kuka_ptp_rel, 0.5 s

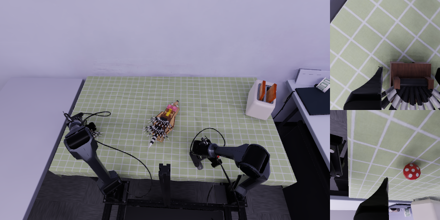R joints 54 91 -41 -30 66 -40, 181 -218 53, 21 -51 -83, 93 38 0, 90. L joints 40 106 -60 -6 28 8, 314 545 27, 27 19 -94, 58 -82 0, 85. Camera -195 18 1016, 57 4 -82, 3 -100 -2

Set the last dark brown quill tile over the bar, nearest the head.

R: GRIP(90.8)
L: PTP_REL {A1 0.05, A2 1.96, A3 -0.08, A4 -0.45, A5 -1.82, A6 0.54}
L: GRIP(85.3)
